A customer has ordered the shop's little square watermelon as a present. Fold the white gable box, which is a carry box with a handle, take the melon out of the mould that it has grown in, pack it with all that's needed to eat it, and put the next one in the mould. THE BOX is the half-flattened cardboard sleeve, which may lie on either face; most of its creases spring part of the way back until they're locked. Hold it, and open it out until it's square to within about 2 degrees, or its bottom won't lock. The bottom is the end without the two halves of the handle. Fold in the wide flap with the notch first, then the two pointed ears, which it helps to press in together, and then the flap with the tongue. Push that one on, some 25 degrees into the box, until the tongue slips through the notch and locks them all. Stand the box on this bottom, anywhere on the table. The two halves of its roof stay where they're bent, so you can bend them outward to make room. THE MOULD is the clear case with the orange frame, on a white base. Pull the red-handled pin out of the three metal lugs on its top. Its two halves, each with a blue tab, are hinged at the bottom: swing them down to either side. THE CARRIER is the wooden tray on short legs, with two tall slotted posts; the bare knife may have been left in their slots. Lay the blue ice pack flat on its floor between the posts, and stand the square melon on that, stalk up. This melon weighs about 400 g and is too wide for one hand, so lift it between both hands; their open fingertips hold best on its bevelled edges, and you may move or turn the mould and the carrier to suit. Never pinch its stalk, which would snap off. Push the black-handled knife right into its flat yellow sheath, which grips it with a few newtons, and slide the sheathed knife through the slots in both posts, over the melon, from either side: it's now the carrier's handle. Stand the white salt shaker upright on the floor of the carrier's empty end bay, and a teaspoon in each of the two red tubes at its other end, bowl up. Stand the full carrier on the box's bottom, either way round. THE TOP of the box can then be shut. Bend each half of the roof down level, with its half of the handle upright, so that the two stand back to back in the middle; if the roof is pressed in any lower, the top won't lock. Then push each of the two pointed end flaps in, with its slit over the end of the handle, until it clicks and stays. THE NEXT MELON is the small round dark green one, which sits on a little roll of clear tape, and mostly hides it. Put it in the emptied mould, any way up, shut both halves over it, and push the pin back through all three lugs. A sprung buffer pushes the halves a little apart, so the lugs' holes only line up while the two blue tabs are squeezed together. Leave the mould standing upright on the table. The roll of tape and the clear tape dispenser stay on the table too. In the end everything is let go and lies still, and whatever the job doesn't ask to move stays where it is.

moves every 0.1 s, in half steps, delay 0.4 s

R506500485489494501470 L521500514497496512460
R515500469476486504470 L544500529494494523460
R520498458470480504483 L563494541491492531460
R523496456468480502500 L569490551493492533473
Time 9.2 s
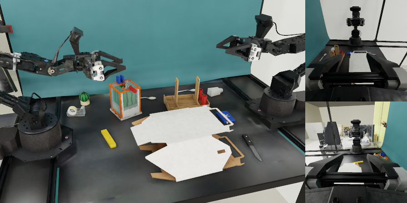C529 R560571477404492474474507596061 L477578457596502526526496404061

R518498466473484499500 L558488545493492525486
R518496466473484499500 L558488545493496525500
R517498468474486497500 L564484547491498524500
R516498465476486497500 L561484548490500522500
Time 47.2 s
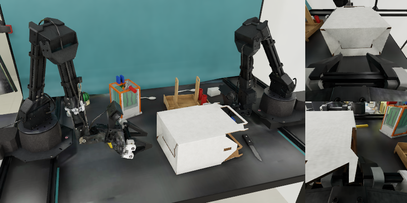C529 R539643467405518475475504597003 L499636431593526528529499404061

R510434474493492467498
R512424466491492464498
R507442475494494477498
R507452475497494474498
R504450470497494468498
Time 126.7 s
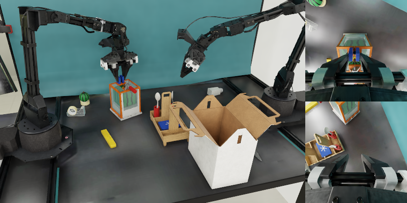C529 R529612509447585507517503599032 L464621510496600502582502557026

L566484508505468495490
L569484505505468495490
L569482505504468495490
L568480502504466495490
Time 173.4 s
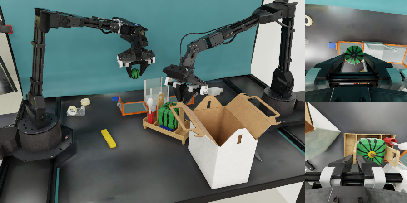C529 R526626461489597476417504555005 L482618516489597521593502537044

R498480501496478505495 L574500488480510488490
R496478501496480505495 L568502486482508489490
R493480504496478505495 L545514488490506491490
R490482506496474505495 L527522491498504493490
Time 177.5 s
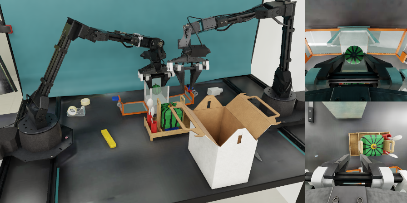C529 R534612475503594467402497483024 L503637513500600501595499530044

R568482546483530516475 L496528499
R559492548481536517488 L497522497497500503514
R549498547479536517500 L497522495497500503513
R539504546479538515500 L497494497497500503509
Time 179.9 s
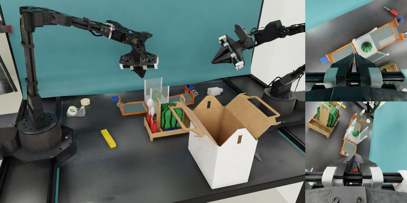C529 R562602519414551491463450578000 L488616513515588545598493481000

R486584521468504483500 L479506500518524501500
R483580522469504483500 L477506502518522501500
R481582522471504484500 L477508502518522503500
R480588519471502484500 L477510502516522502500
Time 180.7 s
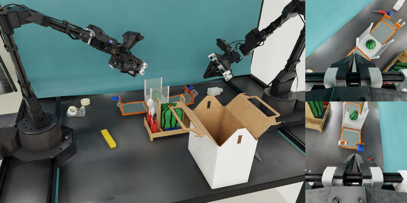C529 R557627532421560485470485594000 L481614512534574558586501449000

R486564504484500489500 L481512503510516501500
R489554501488500492500 L479514500512518503500
R494548500490500493500 L478514498512520503500
R494546498490500493500 L477514500512518503500
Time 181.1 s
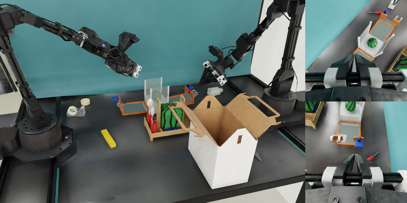C529 R554636536424562481471493595000 L478613512540569560581505441000

R497536497491498493500 L481514501510514503500
R501524490493496496500 L484514500508514502500
R504516487495498496500 L484514500508514502500
R504514485494498498500 L481516501506512500500
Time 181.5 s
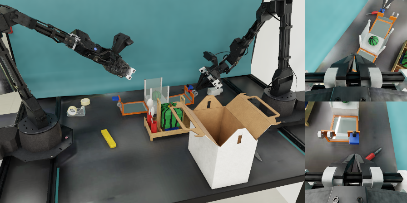C529 R551645539426564479473500596000 L474613512548563561572512432000

R504512485494498498500 L481516501506510500500
R507512483495496496500 L482518499506510500500
R506510485495496496500 L485516500504506499500
R506510485495498496500 L491516502
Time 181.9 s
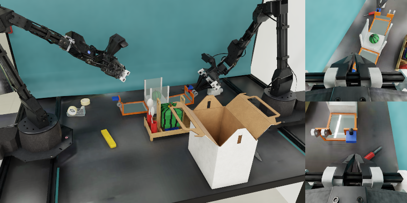C529 R550647540426564479473501596000 L472612512553559560565517426000

R503506488 L495516503
R502504492 L499516502494496498500
R504504493 L499516502
R503504497 L499516502
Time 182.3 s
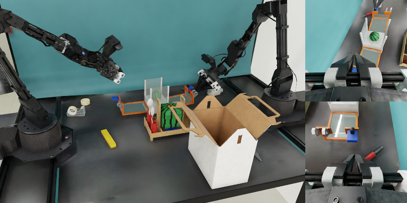C529 R551648539427564477472502596000 L469612511557556560560522423000

L499514502
L498510501
L500506500
hold
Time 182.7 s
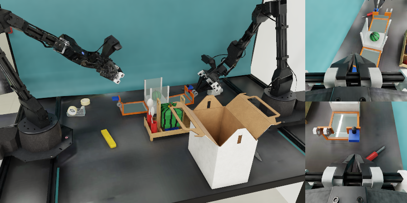C529 R551648538427565476471503596000 L469613511557556560561520423000

hold
L482500497510514501500
L462500494520528502500
L443500494525534501500
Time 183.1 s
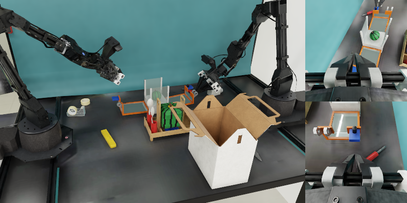C529 R551648538428565476471503596000 L469614511556557560561519424000

L440500491527538499500
L441520488515536498500
L444542486505534497500
L458540488497526497500
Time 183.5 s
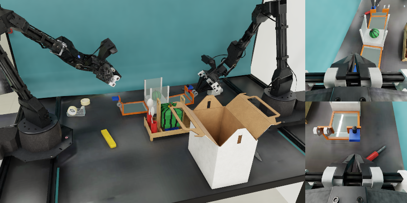C529 R551648538428565476471503596000 L464614511564552557551527418000

L476554491486516498500
L492568492477510500500
L495580496472506503500
L497550503483502501500
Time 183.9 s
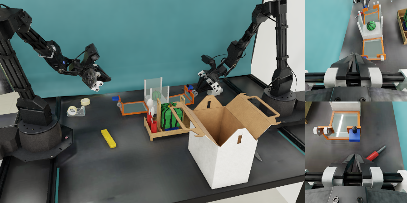C529 R551648538428565476471504596000 L454619510575547546535531412000

L498548506485500502500
L500550508485500502500
L502552509483500501500
L502544509485500500500
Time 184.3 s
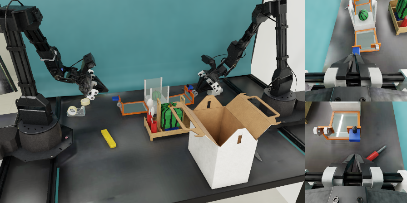C529 R551648538428565476471504596000 L453631508577554535530518406000

L502534509489498501500
L500526508494500500500
L500520508496500501500
L502516509496500501500
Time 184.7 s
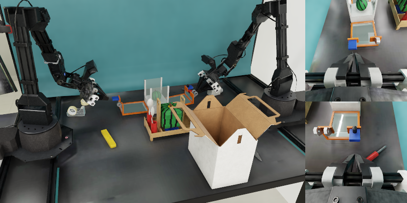C529 R551648538428565476471504596000 L453641507576558528530507405000

L500514508
L500512508498498499500
L500512508498498499500
L502512509498500499500
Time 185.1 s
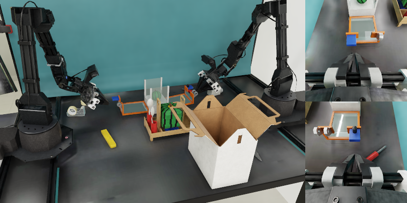C529 R551648538428565476471504596000 L453646508576560525530503405000

L502506509
L500500508
L500496508
L500496508
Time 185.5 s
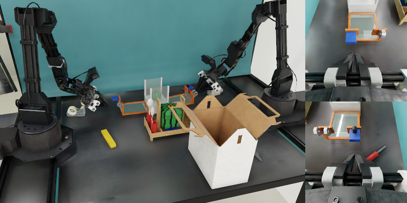C529 R551648538428565476471504596000 L453649507575561523530499405000

L502494509
L500494506
L500496506
L501496504
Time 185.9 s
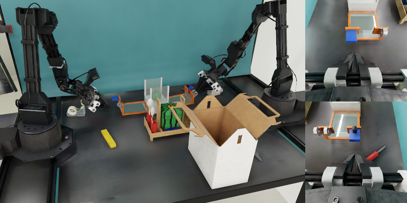C529 R551648538428565476472504596000 L453650508576561523530499405000

L499496504
L499496504
hold
hold
hold
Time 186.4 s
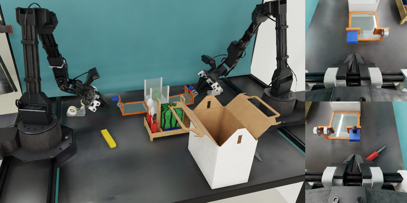C529 R551648538428565476472503596000 L453649509576561524530500405000

hold
R477498492 L523498506
R456494488501500502500 L544496514499498502500
R449472483 L551474512
R454452487 L545452509
R460432493 L535438510
R462422495503498503500 L537434508
R453420489505496505500 L545434509
R449422488505496505500 L549436510
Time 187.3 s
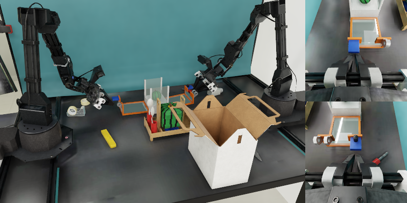C529 R545646535428565476472505596000 L459646511575562524531499405000

R444428486505498505500 L553440511
R440428485505498505500 L557442512
R436432482505496505500 L561446513
R434434484505496505500 L564448516
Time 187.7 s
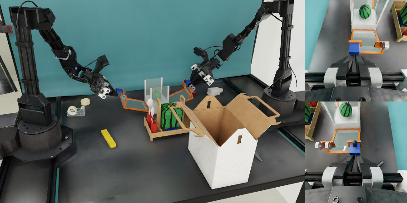C529 R539636534428565475473506596000 L465635513574562525532499405000

R433438481507498506500 L568450517
R431438481507498506500 L570452518
R436448482505498505500 L566462516
R440454483505498505500 L560472517
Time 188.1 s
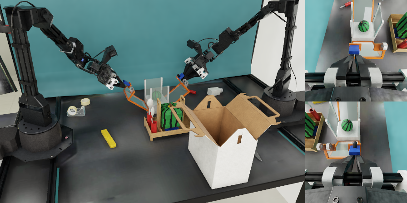C529 R530627531428565475472506596000 L474626516574562524532499405000

R443466488503500505500 L555484518
R444476486 L556488516
R459482491 L540492511
R463484492 L535494510
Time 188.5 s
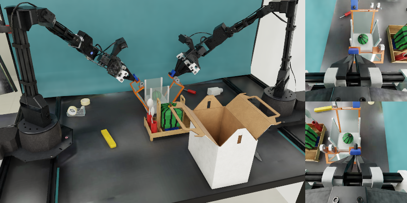C529 R520621528428565475472505596000 L483620518575562524531500405000

R463486492 L534496512
R463488492 L537496510
R471486494 L529498508
R475486493 L525498507
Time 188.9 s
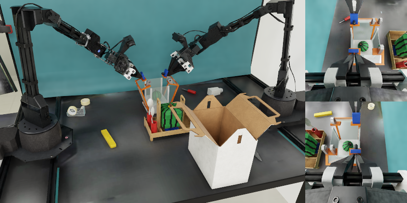C529 R514619526428565475472505596000 L490619520574562524530500405000

R475488493 L525496507
R473488494 L527496506501500498500
R473486494 L527498506
R473486494 L527498506
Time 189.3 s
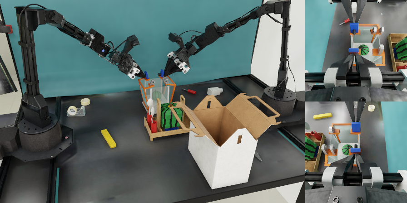C529 R511620525428565475472505596000 L493619521574562524530500405000

R478486496 L520498503
R484486498 L516498502
R488484499 L512494501
R488486499 L513496499
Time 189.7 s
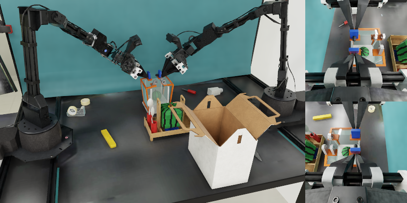C529 R508620524428565475472505596000 L496619522575562524530500405000

R488486499 L512494501
R490488497 L510496501
R494490498 L508496500
R496492499 L506498500
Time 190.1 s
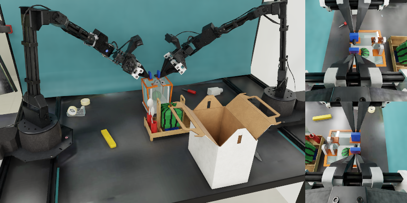C529 R507620524428565476472504596000 L497620523575562524530500405000

L504498501
hold
hold
hold
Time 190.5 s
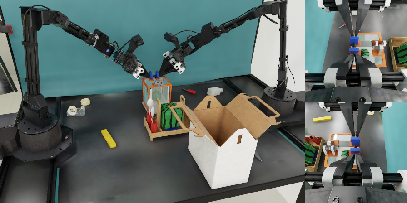C529 R506619524427564476471504596000 L498619523575562524530501405000

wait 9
R519486507 L483482495501496498540
R538474513 L464466488501494498540
R559492525499512487535 L465462490504480495538
R571516537496524476535 L474472495504466493517
R570538538497530472525 L489480503505456491505
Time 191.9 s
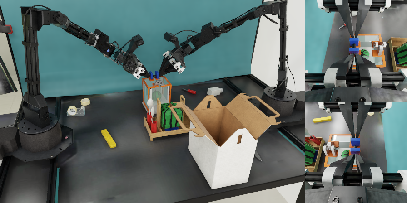C529 R506617524427564476471503596000 L498619523575562524531500405011

R569550536498532470506 L501486498504456493500
R569556536500534471500 L502490501502454494500
R568556540501534473500 L499492502499452498500
R568558538503534476500 L498496501494452500500
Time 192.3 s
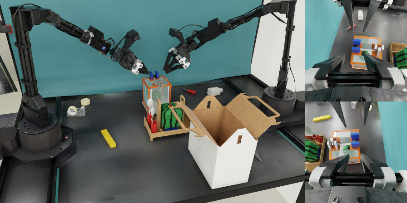C529 R514615526430568480479507598031 L494612522573558536544501410048

R572558541503536476500 L497496503493452502500
R574560541502538478500 L502492509493454502500
R575560542504538478500 L504492509493454502500
R576560540503538480500 L504500507486456504500
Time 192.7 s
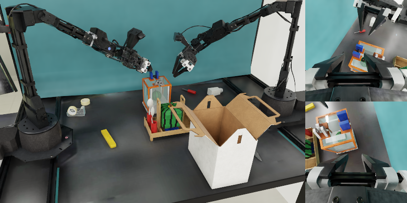C529 R524623532438579493501510599034 L495610522562555556567500426048

R578562541503536482500 L502502507484456506500
R558546531503524488500 L500502506488472505500
R556544530505522489500 L498504508488476505500
R558546529503526490500 L500502508488474505500
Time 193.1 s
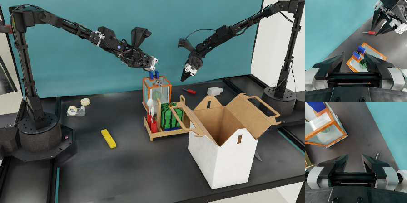C529 R536632539450586508529508595034 L496609522541560569587497451048

R557546526501524490500 L500502508488476505500
R553542525500520492500 L503502505486478504500
R548540520500516492500 L502500507486478504500
R545540517500514492500 L498502506486480504500
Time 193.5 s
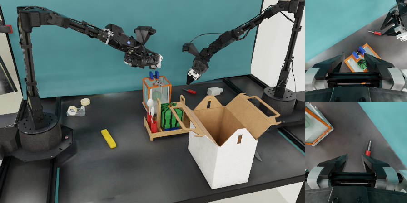C529 R544638543456588517546505589034 L496609522527567569595495468048

R538536513500510492500 L498498506491486504500
R527532506500504494500 L500498506484482504500
R522528502498502493500 L502498509478474504500
R520526502498502493500 L502500509472470505500
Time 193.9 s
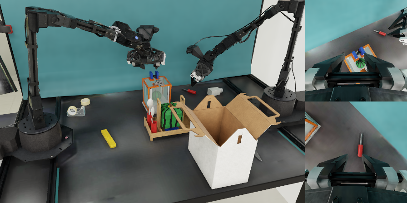C529 R550641547459588523556504583034 L497610522516574565598494483048

R520526502498500493500 L500498508468468502500
R518526501498500493500 L497498512466468501500
R518524501498500493500 L493498517466470501500
R514518502 L493498517465474500500
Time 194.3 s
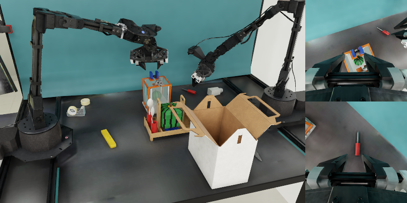C529 R551642548460588524557504582034 L498610521507583556600494497048

R510512501 L494498515463474500500
R504506499 L494498513461478499500
R502504499 L494496513461482497500
L492494512464486496500
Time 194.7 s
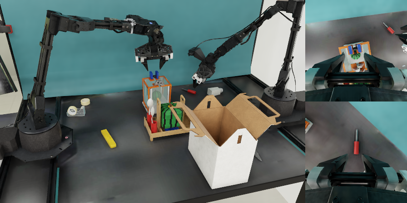C529 R553644548462589523558503582034 L500611520499593536599495516048

L492494514468488497500
L489494516482492499500
L488494513494496500500
L490492512
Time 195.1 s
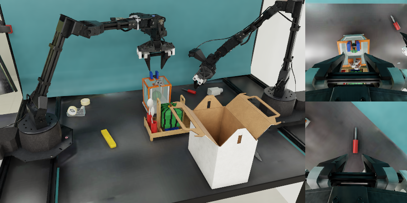C529 R554645548462590523557503582034 L501611520497599512596499527048

L489492511
L489492511
L489494511
L489494511
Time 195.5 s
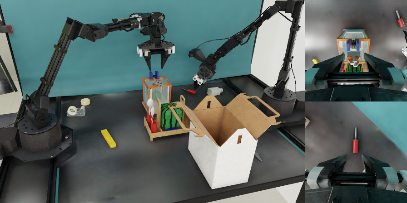C529 R554645548462590523557503582034 L502611520498600502595501530048

L491496510
L495494505
L497496503
L501496498
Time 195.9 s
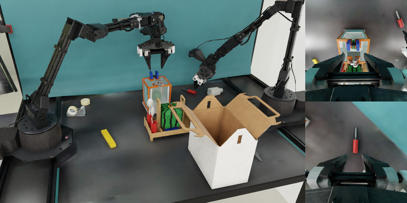C529 R554645548462590523557503582034 L501611521498600503595501530048

L501496498
L501496498
hold
L501496498
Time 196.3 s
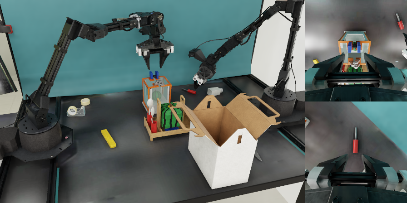C529 R554645548462590523557503582034 L500611522497600503595501531048

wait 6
R495512503 L500516500498502499500
R490526506 L499532502
R487536509 L499544502
R483538508 L498550501
R480530511 L496550501
R478524512 L496548501
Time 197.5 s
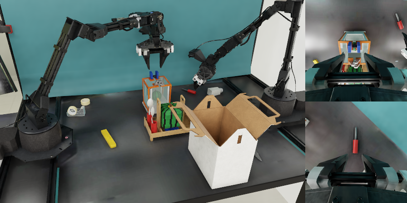C529 R554647548462590523557503582034 L501612522498600503595501530048

R483512510 L496536501
R488502507 L496522501
R491500502 L496516501
R493498502 L496516499
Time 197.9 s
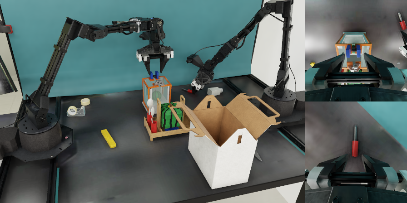C529 R552654549463590523558503582034 L501619522499600504596500530048

R493498502500502500466 L496516499497500503460
R496500501500502500466 L496514501497500503460
R496498501500500500480 L498512501498500501466
R494498500500498500486 L499508502499500502475
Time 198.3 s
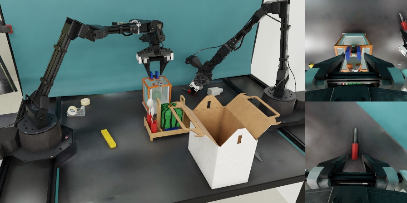C529 R551654550463590523558503582034 L501620522499600504596500530048

R496498501500498500486 L499508502499500502475
R498500499500500500486 L500508500498500501475
L496506499498488499490
L492502498500474500490
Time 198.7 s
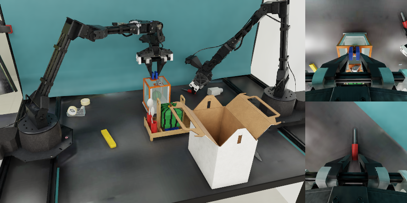C529 R551654550463590523558503581014 L500620522498600503595501530026

L491504495500464500490
L487500494498458499490
L488500492498458499490
L486502492498456499490
